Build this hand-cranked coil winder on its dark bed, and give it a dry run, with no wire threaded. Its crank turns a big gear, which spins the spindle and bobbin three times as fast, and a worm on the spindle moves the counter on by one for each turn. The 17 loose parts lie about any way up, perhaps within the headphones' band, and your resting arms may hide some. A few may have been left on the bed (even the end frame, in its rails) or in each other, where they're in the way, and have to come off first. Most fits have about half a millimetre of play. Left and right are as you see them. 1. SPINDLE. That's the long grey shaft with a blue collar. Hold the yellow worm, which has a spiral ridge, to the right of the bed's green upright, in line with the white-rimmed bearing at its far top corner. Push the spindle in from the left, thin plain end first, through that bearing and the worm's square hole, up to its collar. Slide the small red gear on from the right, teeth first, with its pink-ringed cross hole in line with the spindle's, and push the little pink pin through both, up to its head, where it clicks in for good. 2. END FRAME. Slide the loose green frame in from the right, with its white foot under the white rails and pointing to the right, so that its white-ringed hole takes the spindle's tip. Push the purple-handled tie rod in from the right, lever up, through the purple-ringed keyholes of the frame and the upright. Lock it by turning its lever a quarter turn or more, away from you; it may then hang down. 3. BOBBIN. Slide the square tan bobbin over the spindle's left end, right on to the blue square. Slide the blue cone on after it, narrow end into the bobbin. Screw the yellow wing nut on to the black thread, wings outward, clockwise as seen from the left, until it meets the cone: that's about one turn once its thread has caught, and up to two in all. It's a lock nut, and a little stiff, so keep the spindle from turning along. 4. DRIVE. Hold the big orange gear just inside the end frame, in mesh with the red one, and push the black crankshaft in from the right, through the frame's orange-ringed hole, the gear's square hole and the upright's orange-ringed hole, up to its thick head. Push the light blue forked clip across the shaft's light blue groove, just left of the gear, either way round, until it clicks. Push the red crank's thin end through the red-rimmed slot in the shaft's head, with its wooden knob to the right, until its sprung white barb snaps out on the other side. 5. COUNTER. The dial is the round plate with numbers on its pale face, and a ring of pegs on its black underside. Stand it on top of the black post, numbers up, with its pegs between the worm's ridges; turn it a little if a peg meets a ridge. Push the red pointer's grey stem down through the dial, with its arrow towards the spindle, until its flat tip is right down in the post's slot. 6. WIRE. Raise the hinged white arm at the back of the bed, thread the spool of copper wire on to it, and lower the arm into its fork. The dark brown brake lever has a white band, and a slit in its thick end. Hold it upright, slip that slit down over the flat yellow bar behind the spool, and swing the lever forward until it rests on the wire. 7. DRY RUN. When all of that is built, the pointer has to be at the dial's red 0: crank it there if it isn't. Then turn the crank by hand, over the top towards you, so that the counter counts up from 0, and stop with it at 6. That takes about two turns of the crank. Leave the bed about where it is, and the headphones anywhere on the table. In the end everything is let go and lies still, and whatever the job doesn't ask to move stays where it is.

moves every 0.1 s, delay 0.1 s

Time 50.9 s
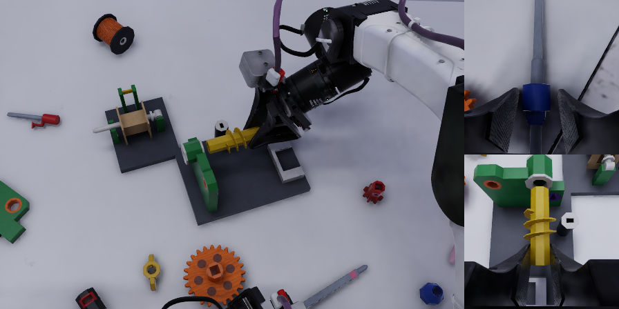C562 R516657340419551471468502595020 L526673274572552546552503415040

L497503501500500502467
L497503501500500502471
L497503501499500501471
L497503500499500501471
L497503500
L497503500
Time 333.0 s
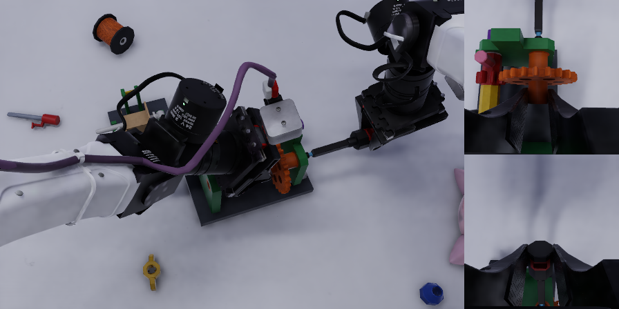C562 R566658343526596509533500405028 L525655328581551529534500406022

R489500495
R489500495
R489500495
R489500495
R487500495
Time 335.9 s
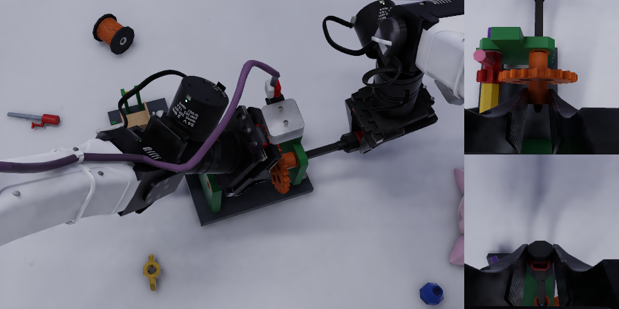C562 R563658342525596509532500405028 L524654328580553529534501406022

R495500498
R494500497
R493500497
R492500496
R491500496
R489500495499500501490
R486500494
R484500493
R481500492
R481500491
R481500491
R482500492
R482500492
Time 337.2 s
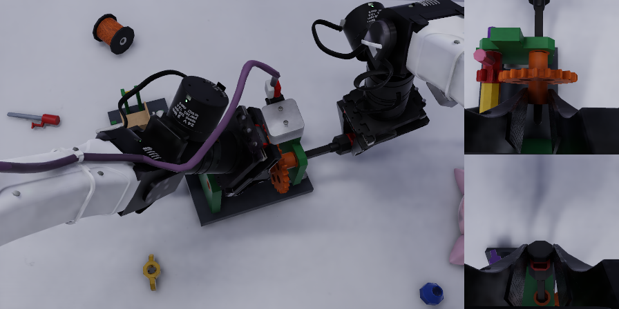C562 R559658341525597509533500406028 L524655328580553529534501406022

R482500492
R482500492
R483500492
R483500492
R483499493
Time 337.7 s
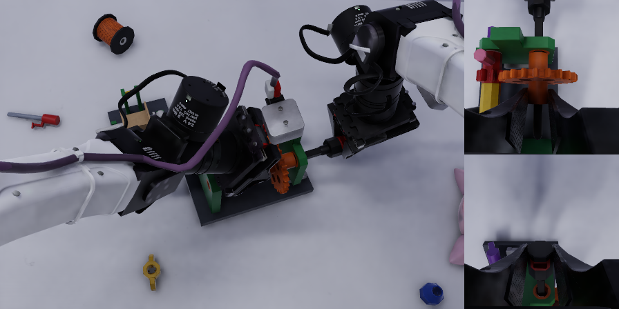C562 R555658339524597509533500406028 L524655328580553529534501406022

R486499493
R489499495
R492499496
R493499496
R493499496
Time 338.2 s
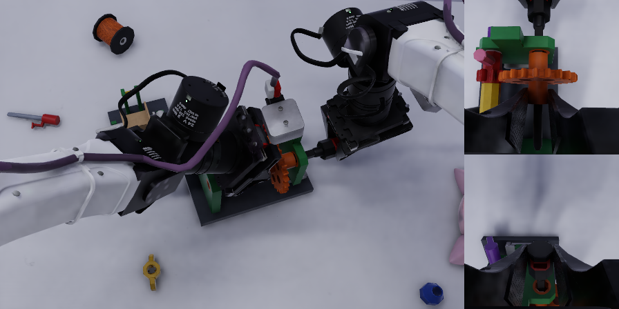C562 R553658338524597509533501406028 L524655328580553529534501406022

R493499496
R494499497
R497499498
hold
hold
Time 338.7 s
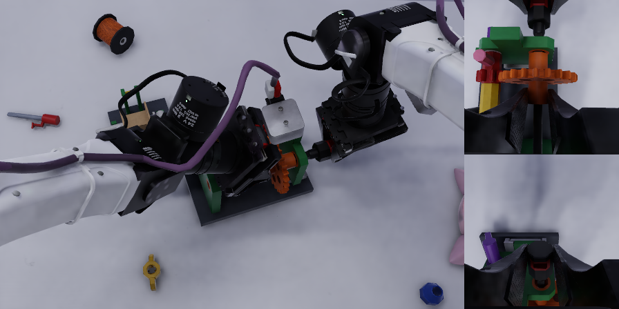C562 R551658337524597509532500405028 L524654328580553529534501406022

hold
hold
hold
L499502500
hold
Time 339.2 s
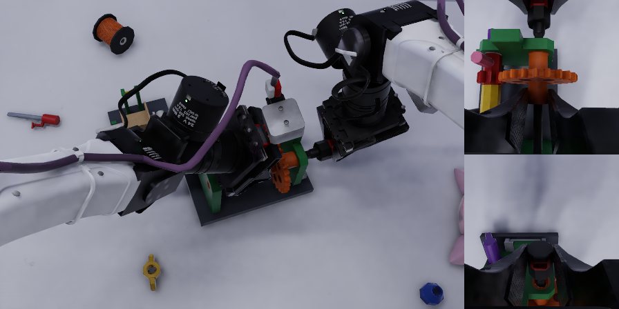C562 R552658337524597509532500405028 L525654328580552529534501406022

R499502499 L499503499499500502490
R498503499 L499504499
R498503499 L499504499
R498503499 L499503500
R498503499 L499503500
R498503499 L498503500
R498503499 L498503500
R499502499 L499503500
R499502499 L499502500
L499502500
L499502500
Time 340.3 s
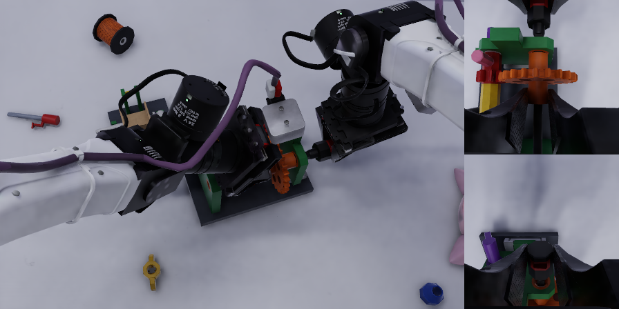C562 R551658337525597508532500405028 L524654328580553529534501406022

L500502500
L500502500
L500502500
L500502500
L500502500
R500502499 L500502500
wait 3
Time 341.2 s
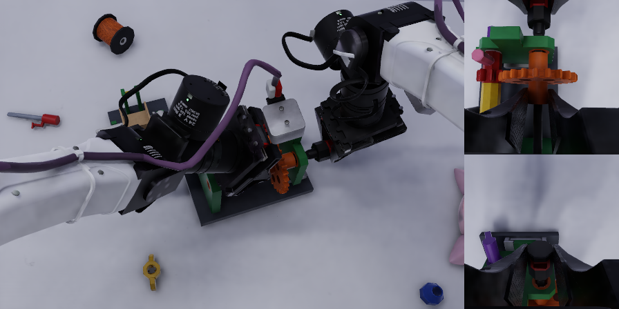C562 R551658337524597509532500405028 L524655328579554529534501406022

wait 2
R500500499
R498500498
R496499498
R495499497
R496499497
R496498498
R495498497
R493498496
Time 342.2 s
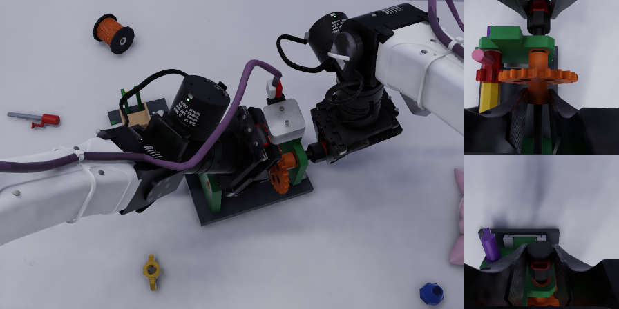C562 R549658337524597509533501405028 L524655328579554529534501406022

R491498495
R488498495500499500490
R486498495
R488498496
R500500500500500500490
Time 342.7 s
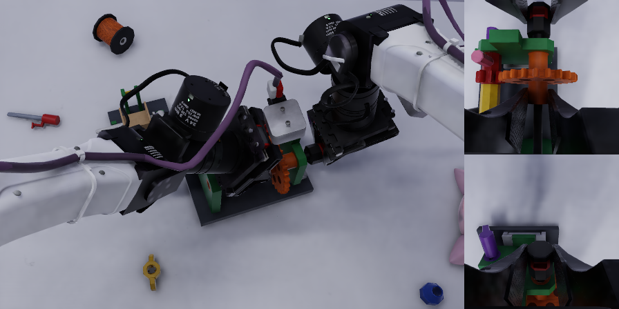C562 R548658336524597509532501405028 L524655328579553529534501406022

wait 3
R498499499
R496498499499499502490 L500500499
R494498498 L500499499
R492498498 L499500499
R491498497
R489498496
R487498496
R486498495
R486498495
R486498495
R486498496
R486498496
R486498496
R486499496
R486499495
R487499495
R488498496 L500500499499500500514
R489497497 L500500499499500500508
R489497497 L500500499499500500507
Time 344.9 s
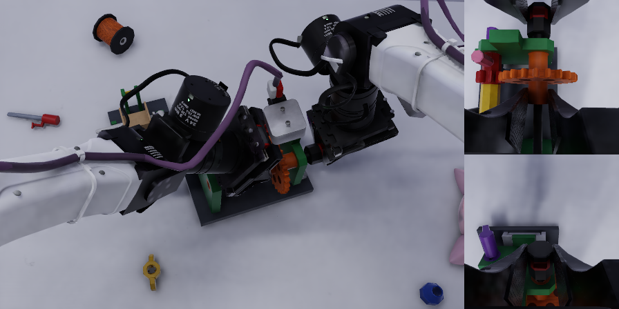C562 R547658336525596509532501405028 L524655328579554529534501406027

R493497498 L501499498
R497497499 L501499498
R497497499 L501498498
R497497499 L501498498
R497497499 L502498498
R497497499 L502498498
R497497499 L502498498
R497497499 L501498499
R497497499 L501498499
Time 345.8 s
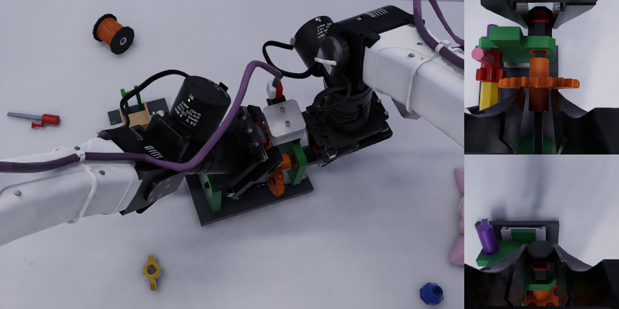C562 R546658335524597509532500405028 L524655328579554529534501406030

R497497500
R497497500
R498497500
R498497500
R498497500
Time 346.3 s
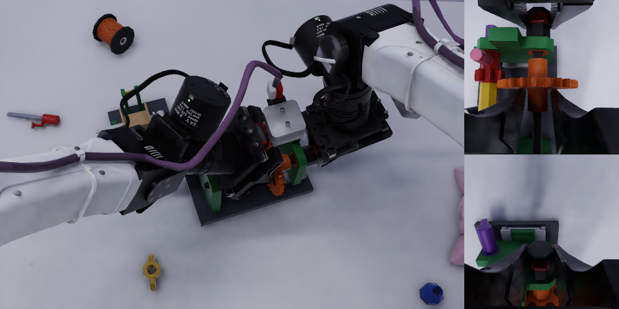C562 R546658335525597508532500405028 L524655327579554529534500406030

R496498499
R496498499
R495499499
R494500498
R494500498
R494499498
R494499498
R494500498
R494499498
R494499498
R494500499
R495499499
R495499499 L501499501
R494500499 L503499502
R495499499 L505499502
R494499499 L506499503
R494499499 L507499504
R494499499 L508499505
R495500499 L508499505
R495499499 L507502503
R495500499 L505503502
R494500499 L505504502
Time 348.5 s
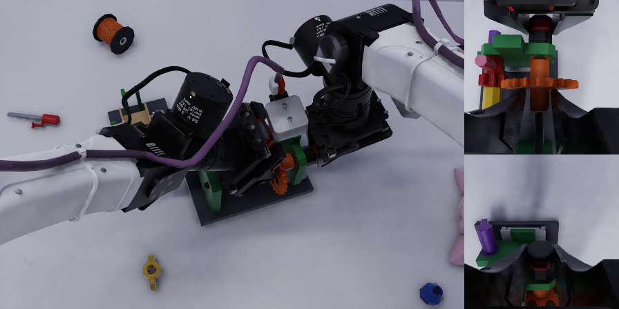C562 R546658335525597508532500405028 L525654328580553529534500406030

R494499499 L504504502
R495500499 L504504502
R494500499 L503503502
R494500499 L502502501
R494500499
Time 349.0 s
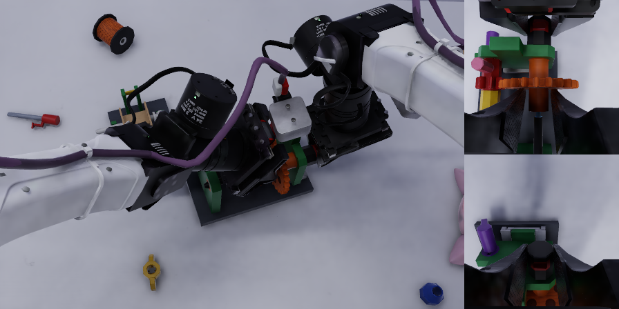C562 R546658335525597508532500405028 L526655328579554529534500406030

R495499499
R495499499
R494500499
R494501500
R494501500500499501514
R494501500500499501514
R494501500500500501513
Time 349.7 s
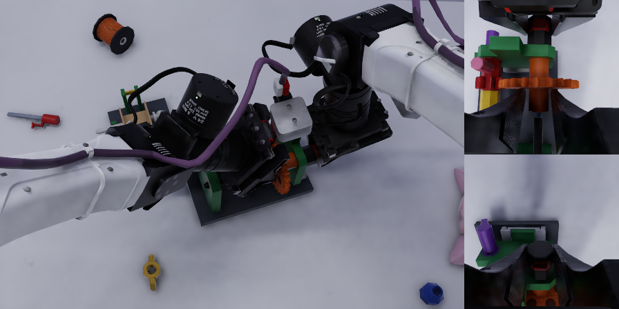C562 R544658334523597507533499406033 L526655329579554529534500406030

R504503506503501498500
R503504507503501498500
R503504508504501498500
R503504507504501498500
R503504507503501498500
R504504506503501498500
R504504505503501498500
R504504505503501498500
R504504504
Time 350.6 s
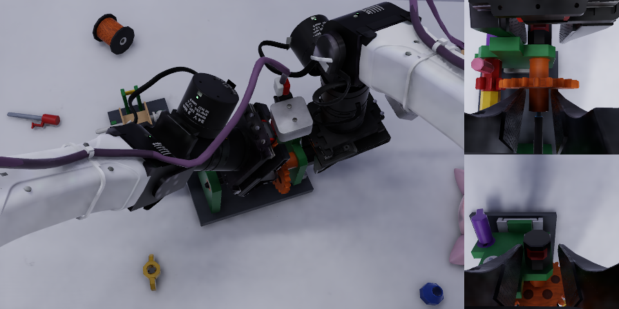C562 R543657334521597507534499406040 L526655329579554529534500406030

R504503502
R504502500
R504501499
R504500498
R503500498
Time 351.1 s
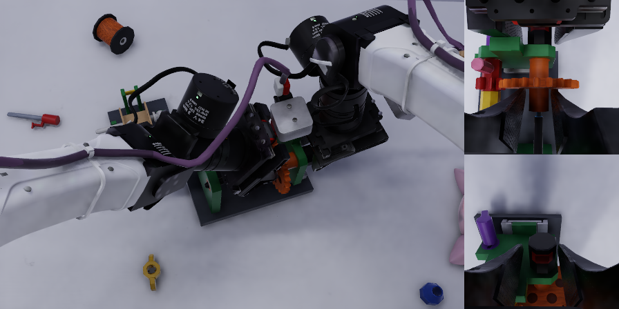C562 R543658335521597509534501406040 L526655329579554529534500406030

R503500498
R503500498
R503500498
R503500499
R502500499
R502500499
R502500499
R502500499
R502500499
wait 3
R498488499 L493488497
R496476498 L486475495
R492463498 L477463485500500501500
R488453500 L470452475500501502500
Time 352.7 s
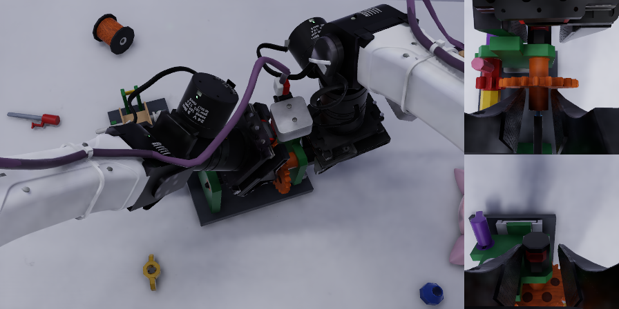C562 R543656334523597507534498406040 L526654328579554529534500406030

R489456500 L467460464499503505506
R492462498 L465481456497504509506
R494470497 L467506453494505513505
R496479498 L473528450493507520500
R497488499 L481536449493509523500
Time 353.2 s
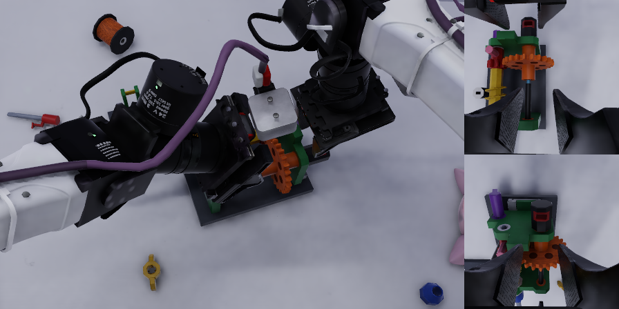C562 R540643333523597509534500406040 L518638318579555528532502405035

R498495501 L485530459495509521500
R497495503 L484531461497510522500
R496495505 L483531463498510524500
R496495505 L485525472499508520500
R496496505 L487526470499510522500
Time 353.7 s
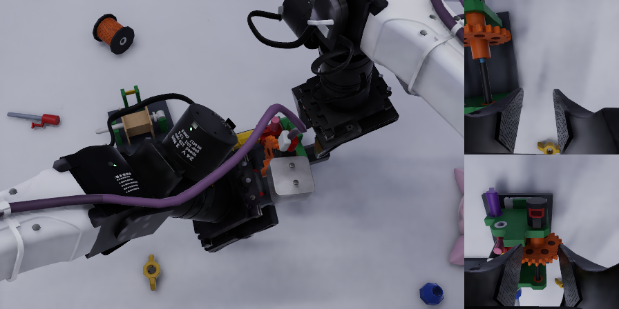C562 R540641332524597508534499406040 L516648303568571516520503402035

R497499503 L486526472500510523500
R498501502 L486526469501513525500
R499502501 L485527464501515527500
L481525465501516528500
L478523469502516528500
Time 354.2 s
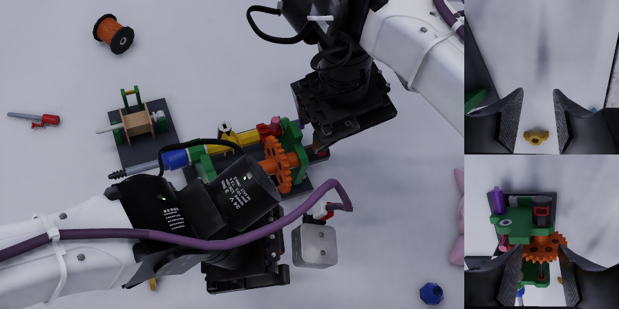C562 R539641333523597508534500406040 L516656290552585507504505400035

L475520471503516528500
L473518472504517528500
L471515473505517528500
L470513474505518528500
L468510476505518528500
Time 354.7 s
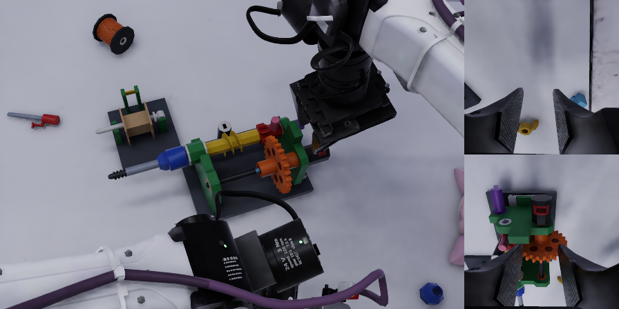C562 R539641333523597508534500406040 L513663278529596502482508402035

L467508479506519528500
L466505481506519528500
L466503483506519527500
L470500489505514523500
L470498492505513522500
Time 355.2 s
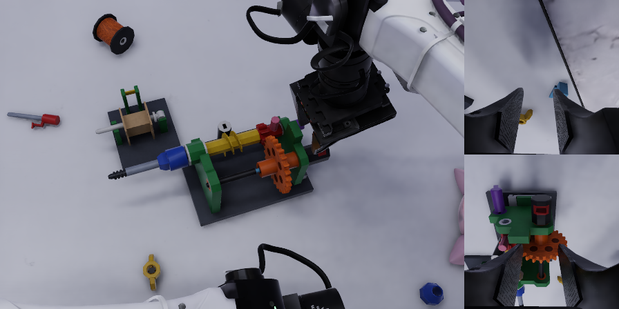C562 R539641333523597508534500406040 L509666269508600504460507409035

L471496494505512520500
L472496495505513520500
L474496495504511518500
L475495497504511518500
L475494498504510517500
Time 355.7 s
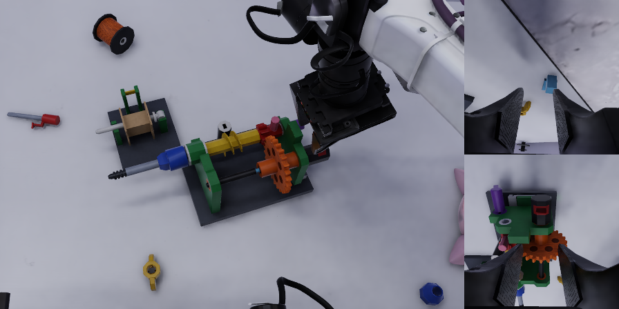C562 R539641333523597508534500406040 L506667265496600509448505415035

L475493497504511518500
L475493496504511518500
L477493499504509516500
L478493502503507514500
L479493504502504512500
